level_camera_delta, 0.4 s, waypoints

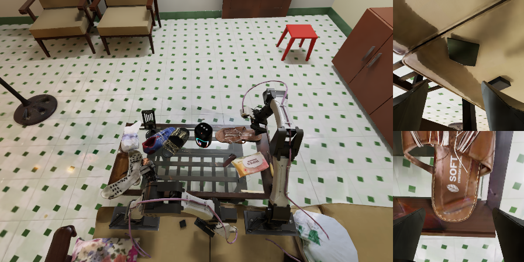R 316 864 598, -43 91 0, 0 1 100, 87. L 14 995 156, -3 100 1, -56 -1 -83, 68. Camera 1047, -2 83 56, 100 2 0

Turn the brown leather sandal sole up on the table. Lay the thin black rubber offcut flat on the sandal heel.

R500500500 L504499499500501499499
